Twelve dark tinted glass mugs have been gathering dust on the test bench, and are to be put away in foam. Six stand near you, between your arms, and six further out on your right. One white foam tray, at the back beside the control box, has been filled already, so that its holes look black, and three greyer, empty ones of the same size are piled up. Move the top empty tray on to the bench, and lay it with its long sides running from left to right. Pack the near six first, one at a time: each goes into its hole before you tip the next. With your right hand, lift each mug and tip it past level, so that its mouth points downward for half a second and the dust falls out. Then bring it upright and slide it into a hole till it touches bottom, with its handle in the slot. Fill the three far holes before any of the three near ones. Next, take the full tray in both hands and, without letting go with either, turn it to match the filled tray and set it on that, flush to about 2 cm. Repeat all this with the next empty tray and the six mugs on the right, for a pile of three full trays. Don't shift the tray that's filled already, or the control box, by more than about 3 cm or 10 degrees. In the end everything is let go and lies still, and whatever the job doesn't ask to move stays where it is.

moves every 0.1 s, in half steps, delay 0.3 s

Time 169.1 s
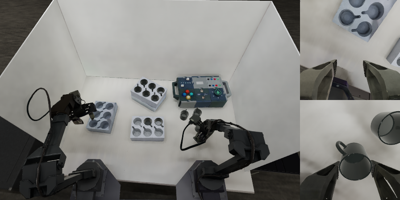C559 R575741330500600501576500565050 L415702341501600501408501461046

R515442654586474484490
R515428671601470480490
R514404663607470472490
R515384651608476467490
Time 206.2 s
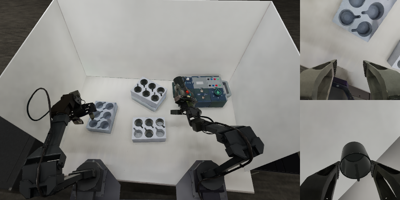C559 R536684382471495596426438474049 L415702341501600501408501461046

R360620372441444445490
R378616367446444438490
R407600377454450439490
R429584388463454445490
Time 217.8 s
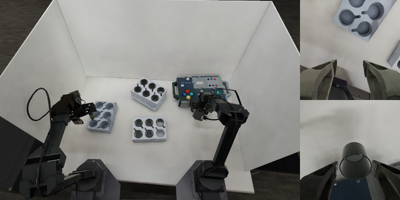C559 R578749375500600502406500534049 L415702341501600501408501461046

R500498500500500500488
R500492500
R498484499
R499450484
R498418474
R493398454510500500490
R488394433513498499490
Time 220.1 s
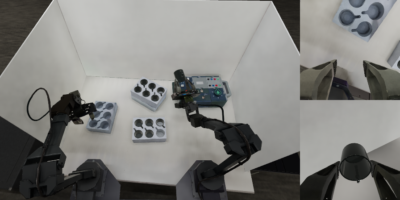C559 R538669386476469592408477468049 L415702341501600501408501461046

R488480492514498505490
R492488497508498503490
R494492501506498502490
R493492503
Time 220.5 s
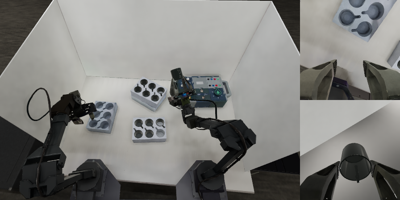C559 R533659378474444579412480457049 L415702341501600501408501461046

R493492503
R493492503
R494494501
R496496499
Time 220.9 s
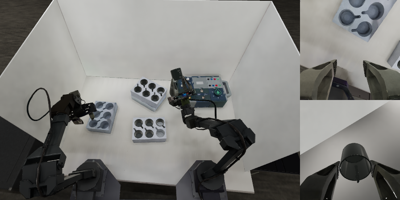C559 R533658378474443578412480457049 L415702341501600501408501461046

R496498499
hold
hold
hold
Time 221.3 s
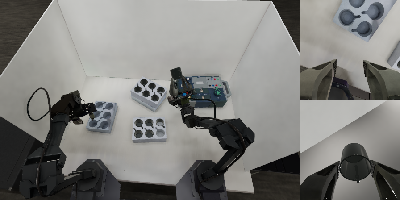C559 R533657378474442577412481456049 L415702341501600501408501461046

hold
R497510501494500498490
R493518503489500495490
R477558501465496483490
R463594497445492474490
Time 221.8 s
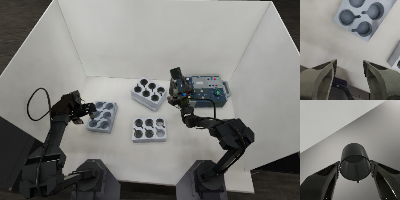C559 R532657378474442577412481456049 L415702341501600501408501461046

R454636475423488464490
R449664458410484457490
R455680428405480451490
R464686405404478448490
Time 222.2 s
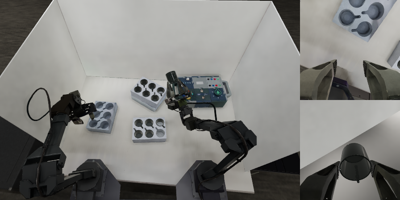C559 R526672379464470589412480458049 L415702341501600501408501461046

R480680377405478447490
R491674355405476444490
R507648349414478448490
R520626351423478449490
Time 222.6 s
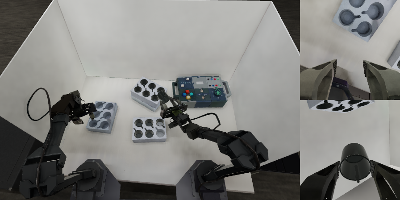C559 R519698368454526585411481458049 L415702341501600501408501461046

R517590390443484463490
R511566425459490474490
R502548458473496483490
R493536478481498489490
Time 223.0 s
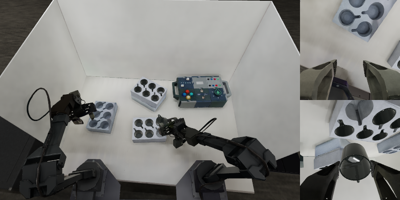C559 R517722345459574554413485454049 L415702341501600501408501461046

R495522489488500492490
R499512494493502495490
R503508495
R505506496
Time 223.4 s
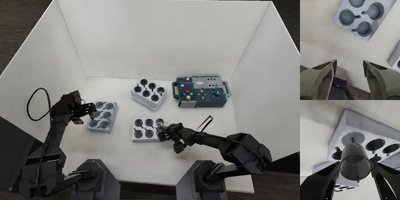C559 R517730338465585539413486454049 L415702341501600501408501461046

R505506496
R505508496
R504506498
R504502498
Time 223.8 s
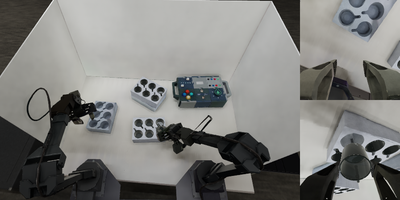C559 R517730337466585539413486454049 L415702341501600501408501461046

hold
hold
hold
R503506499497500498490
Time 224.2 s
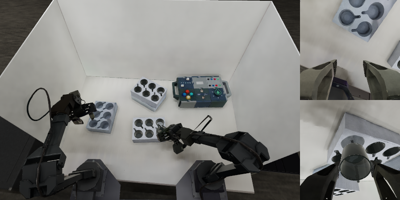C559 R517731337466586538412486454049 L415702341501600501408501461046

R502510501492502497490
R499514502492500494490
R499516502492502494490
R499514502492500494490
R499512502493500495490
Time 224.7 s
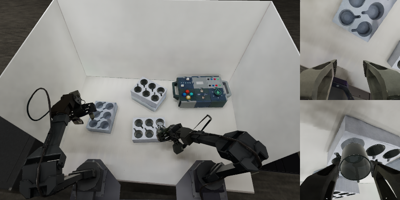C559 R517732337468588536412486454049 L415702341501600501408501461046

R502508501492500494490
R503506499492500494490
R503506499491500492490
R503504499490500490490
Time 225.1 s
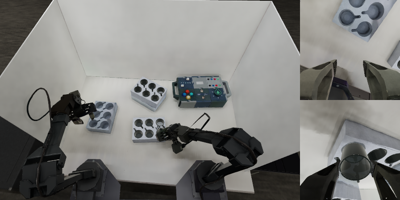C559 R517735337471591531412487455049 L415702341501600501408501461046

R504502498488500489490
R505504496488500489490
R506504495486500488490
R506506495485500487490
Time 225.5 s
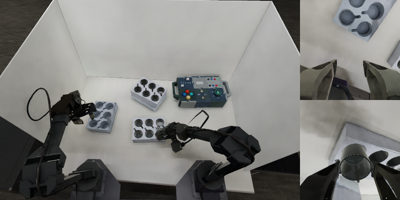C559 R517735337475593527411489456049 L415702341501600501408501461046

R507508493481500485490
R507510493481500485490
R506510495480500484490
R507512493478500482490
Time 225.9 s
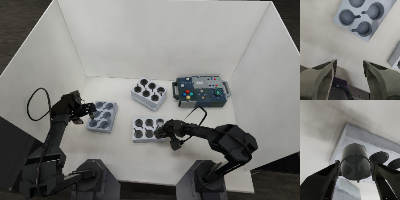C559 R516735337480596520410491456049 L415702341501600501408501461046

R507512493478500482490
R507514493480500484490
R506518495481500485490
R505522496485500487490
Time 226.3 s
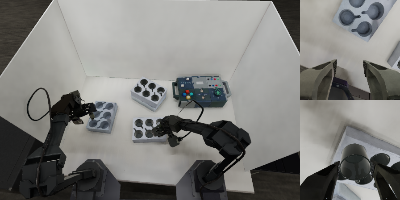C559 R516736338488599511410493457049 L415702341501600501408501461046

R505522496488500489490
R505522496493500493490
R505522496495500494490
R503522499
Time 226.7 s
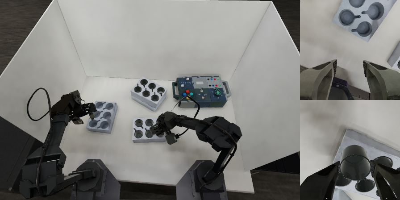C559 R515738339494600502410496457049 L415702341501600501408501461046

R499522502
R497522505
R498512503
R499502502
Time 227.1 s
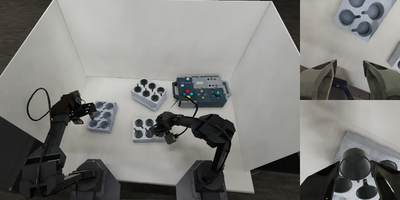C559 R515742339497600500410497458049 L415702341501600501408501461046

hold
hold
hold
hold
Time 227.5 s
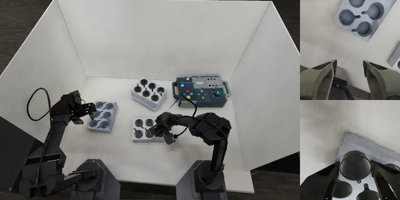C559 R515745339498600499410498458049 L415702341501600501408501461046

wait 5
R499498502502500501514
R499498502502500501509
R499498502502500501505
hold
hold
hold
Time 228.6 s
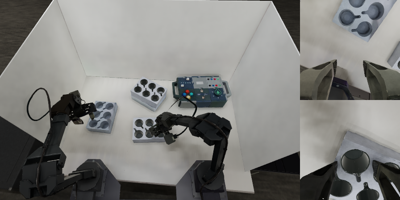C559 R514744339498600499409498458058 L415702341501600501408501461046

R501496498
R501490498
R501464498498500499510
R501440498498500499510
R498428499500500500506
R496424499
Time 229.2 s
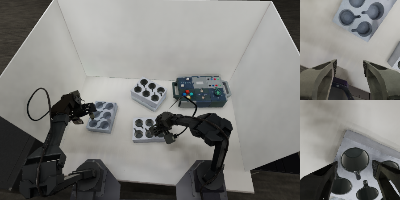C559 R514743340497600500409497458059 L415702341501600501408501461046

R471444500
R449466496
R405486493
R373498490499498497500
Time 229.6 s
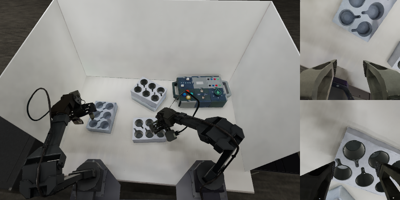C559 R514731340497600500409498458067 L415702341501600501408501461046

R360506488501496496500
R361506487
R398506490
R431504494
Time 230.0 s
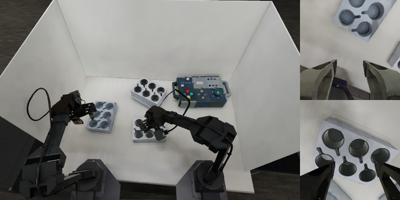C559 R498727339497600500409498459067 L415702341501600501408501461046

R465502498
R484502499
R492504497
R494502498
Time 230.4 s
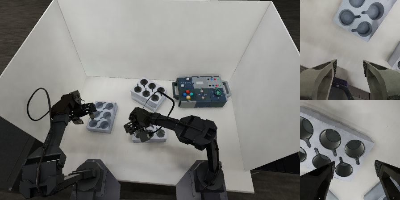C559 R482727338498600500409499458067 L415702341501600501408501461046

R495502497
R497500498
hold
hold
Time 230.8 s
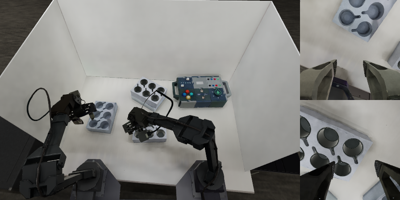C559 R481727338499600500409499458067 L415702341501600501408501461046

hold
R508502503503502499477 L507504500
R514504505502504501477 L514510497501502503500
R551510521500514500487 L546530493505510506500
R586512538500524500500 L578546489509518508500
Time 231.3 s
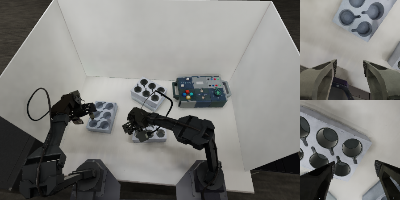C559 R480727338499600500409499458058 L415702341501600501408501461046

R622514560500536500500 L611562487516524509500
R640516568500542500500 L625574484519526511500
R646520567500542500500 L632580482523530509500
R645524564502542501500 L633580480524532507500
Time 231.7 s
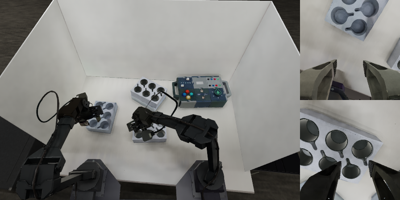C559 R489730341499600501406499465045 L424708340498600505406500466046

R621526550502534501500 L630584481524532504500
R598524538500526500500 L630586481523532502500
R556516517500512500500 L617584481520530499500
R531510504 L607580482517528500500
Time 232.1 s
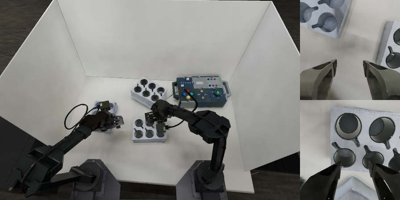C559 R513734354499600501400499490045 L447721337495598519402499480046

R514506497 L571560486512520501500
R512506496 L540540488506516502500
R511504495 L516518494503508502500
R511504495 L503510495
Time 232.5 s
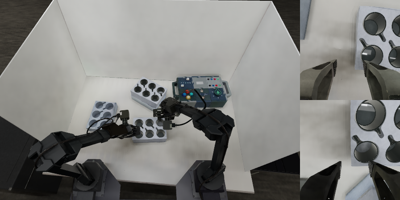C559 R521736358498600502400498499045 L468734335500595532400502494046

R509504494 L501504496
R511504495 L499502497
R509502497 L501502496
R506500499 L501502496
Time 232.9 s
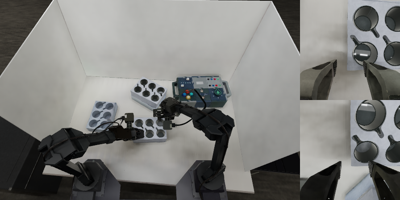C559 R521736358499600502400499498045 L471738334500594534400501498046

L499502497
hold
hold
hold
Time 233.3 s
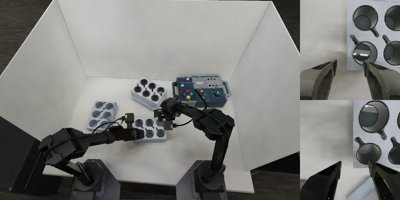C559 R522737358499600501400499498045 L472738334501594534400501499046

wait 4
R500504500 L498504499
R500506500 L497506501
R498522499 L497520505
R499536497 L498532510
R501554496 L497544515
R502562497 L496550519
R502558497 L496544519
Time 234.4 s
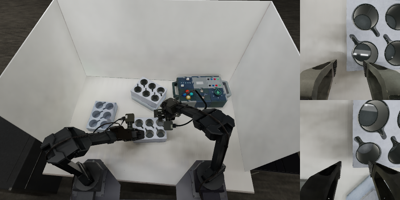C559 R522738358498600502400498498045 L472740335500594534400501500046

R503550495 L499536519
R503534495 L501520516
R503524495 L499510509
R503514495497502498487 L499504504500500500486
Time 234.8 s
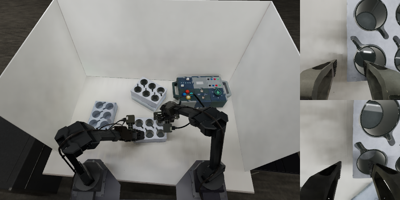C559 R522746358498600503400498498045 L471749337500594533400501499046

R503510495497502498487 L501500503501500498486
R502510497498502499493 L498500503500500500492
R502508497 L494502501
R502508497 L494502501
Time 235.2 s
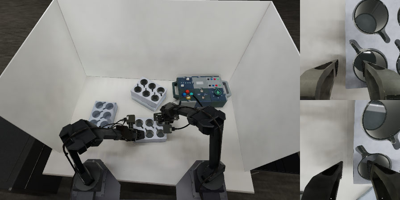C559 R522749358498600503400498498036 L472750338501594534400501500038

R502504497 L496502499
R501502498498502499468 L496502499500500500467
R501502498498502499468 L496502499500500500467
R500500500500500500482 L494500501499498502480
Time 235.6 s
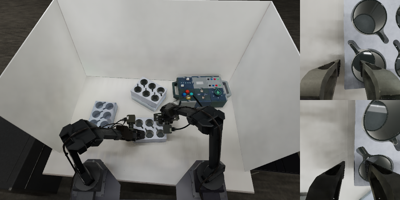C559 R522749358499600502400499499032 L472750338502594534400502500034

R504500505501500498490 L492502497499500502483
R505500503500500500490 L496500499501500503483
R503500502500500500490 L494502498501500503484
R504500505 L494500498
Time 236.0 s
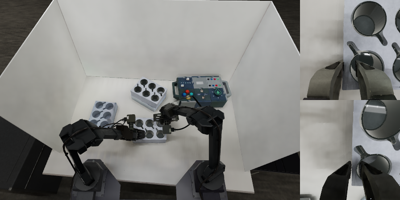C559 R521750357499600501400499499011 L473750339502594534400503499017

R502500504 L496500499
R503500502 L496500499
R502500504 L496500499
R503500502 L496500499
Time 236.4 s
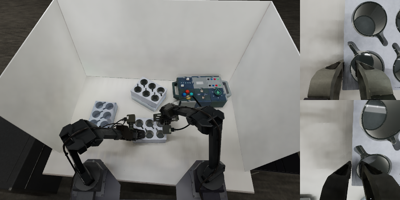C559 R521750357499600501400499499011 L472750339502594534400502499017

L494502498
L494502498
L496500499
L496500499
L496500499
L496500499
L496500499
L496500499
R503494502 L496496499
R502490501 L497490498
R501466503 L498466499
R501442503 L500442500
R500412507 L501416503
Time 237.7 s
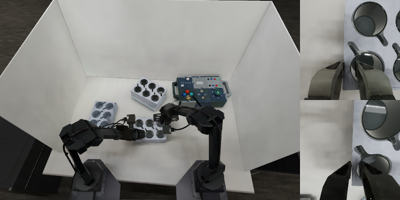C559 R521750357499600501400499499011 L472750339502594534400502499016

R500398507 L502404501
R502392508 L503398499
R500392507 L503396499
R500394510 L502398504
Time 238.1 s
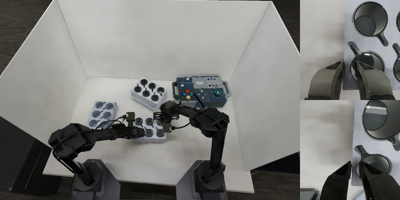C559 R521741356499600499400499499011 L472741339501594534400501500016

R501394513 L502400508501502498490
R502414526504506501490 L500418529501506498490
R503430538506510502490 L497434549501510498490
R506454558507518500490 L499458579502514497490
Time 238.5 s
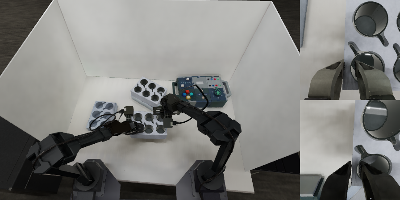C559 R521725356499600499400499499011 L472725338501594533400501500016

R508468569506522499490 L498472601504518498490
R509482579504526501490 L500484616504520498490
R509488582504528501490 L500486624504522498490
R508488583504528501490 L500486626505522496490
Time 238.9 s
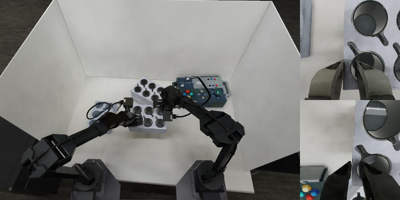C559 R521716362499600499400499505011 L471716347503595532400500508016

R505486584504528501490 L501486629505522496490
R505486584504528501490 L499484631505522496490
R504486586504530501490 L501482632505522496490
R502484584506530502490 L501480632505522496490
